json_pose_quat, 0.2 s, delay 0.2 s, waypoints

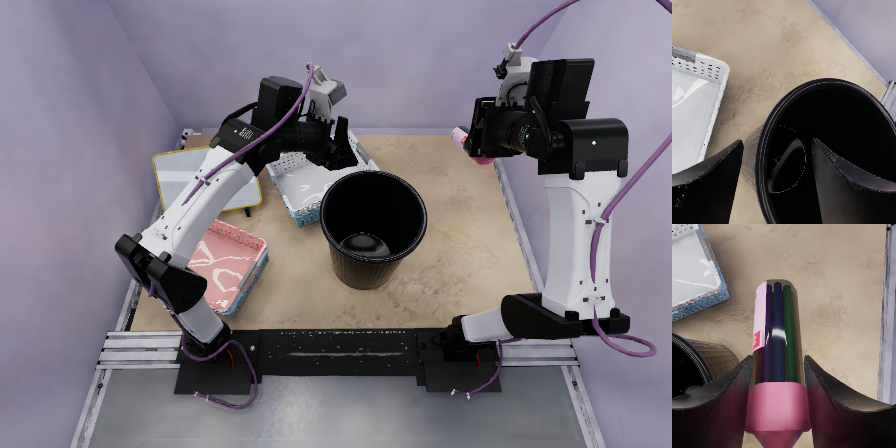R 333 -278 396, 80 7 -60, 8 -100 -1, 41. L 347 -14 337, 40 -79 -46, -73 -58 36, 57. Camera -110 10 857, 48 -1 -87, 0 -100 0
{"right": {"position": [0.333, -0.278, 0.396], "rotation": [0.020, -0.894, -0.034, -0.446], "gripper": 0.041}, "left": {"position": [0.347, -0.014, 0.337], "rotation": [0.358, 0.806, -0.289, 0.374], "gripper": 0.057}}

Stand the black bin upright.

{"right": {"position": [0.311, -0.242, 0.393], "rotation": [0.045, -0.899, -0.093, -0.425], "gripper": 0.000}, "left": {"position": [0.347, 0.051, 0.309], "rotation": [0.258, 0.903, -0.133, 0.317], "gripper": 0.058}}
